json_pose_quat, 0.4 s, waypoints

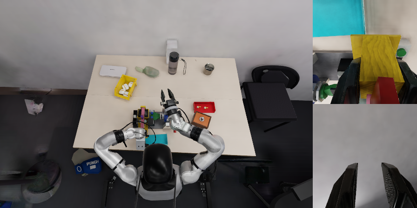R 380 -48 383, 97 23 5, -23 96 13, 29. L 239 94 91, 20 0 -98, 5 100 1, 32. Camera 2 0 1058, 41 0 -91, -4 -100 -2
{"right": {"position": [0.380, -0.048, 0.383], "rotation": [0.712, -0.033, 0.690, 0.129], "gripper": 0.029}, "left": {"position": [0.239, 0.094, 0.091], "rotation": [0.100, 0.026, 0.995, 0.002], "gripper": 0.032}}

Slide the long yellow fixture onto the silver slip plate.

{"right": {"rotation": [0.712, -0.036, 0.689, 0.129], "gripper": 0.030}, "left": {"position": [0.264, 0.093, 0.091], "rotation": [0.100, 0.024, 0.995, 0.010], "gripper": 0.001}}
